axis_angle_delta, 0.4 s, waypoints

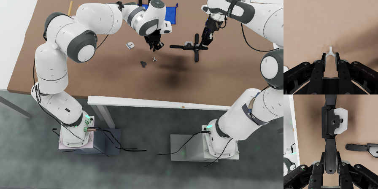R 395 -266 157, -40 20 -89, 91 -5 -42, 24. L 445 -2 34, -4 1 -100, -60 -80 2, 23. Camera -299 25 1114, 37 2 -93, 7 -100 1

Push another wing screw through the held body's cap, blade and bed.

right gripper: 0.0
left position: -0.7 -1.1 10.1; rotation: -0.09 0.86 0.50 30.7; gripper: 0.0
